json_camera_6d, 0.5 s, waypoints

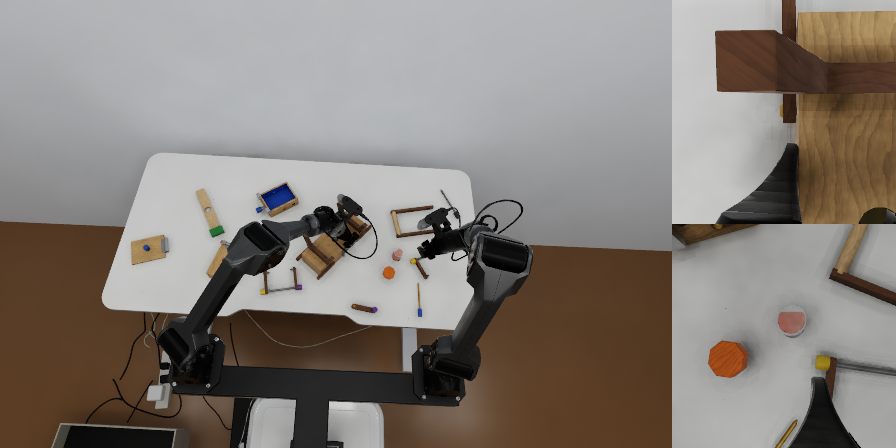R 273 64 1167, -32 15 94, 83 -43 35, 49. L 18 29 1276, 19 24 95, 73 61 -31, 84. Camera 1200, 2 -46 -89
{"right": {"position": [0.273, 0.064, 1.167], "rotation": [-0.452, -0.892, -0.009, 0.833, -0.426, 0.354], "gripper": 0.049}, "left": {"position": [0.018, 0.029, 1.276], "rotation": [0.658, -0.751, 0.058, 0.728, 0.613, -0.306], "gripper": 0.084}}

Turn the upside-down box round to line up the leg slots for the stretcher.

{"right": {"position": [0.273, 0.064, 1.167], "rotation": [-0.452, -0.892, -0.009, 0.833, -0.426, 0.354], "gripper": 0.049}, "left": {"position": [0.040, 0.019, 1.257], "rotation": [0.860, -0.507, -0.058, 0.443, 0.799, -0.406], "gripper": 0.043}}
